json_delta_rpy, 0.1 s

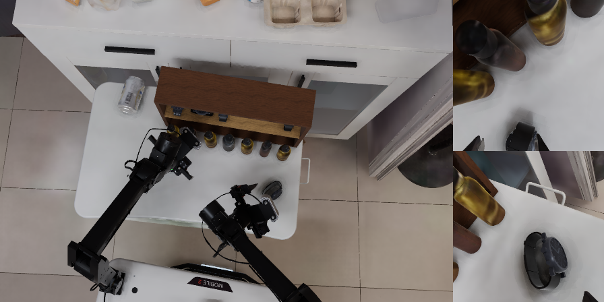R 325 -105 115, 66 -46 -59, -73 -56 -38, 87. L 417 162 129, 46 -14 -88, -57 -80 -17, 35. Camera 171 -27 1394, 21 4 -98, 18 -98 0

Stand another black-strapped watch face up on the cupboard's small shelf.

{"right": {"position": {"x": 2.4, "y": -1.1, "z": -0.8}, "rotation": {"roll": 2.7, "pitch": 1.0, "yaw": -3.2}}, "left": {"position": {"x": -4.6, "y": 7.6, "z": -2.4}, "rotation": {"roll": 1.5, "pitch": 3.2, "yaw": -1.8}, "grip": 0.42}}
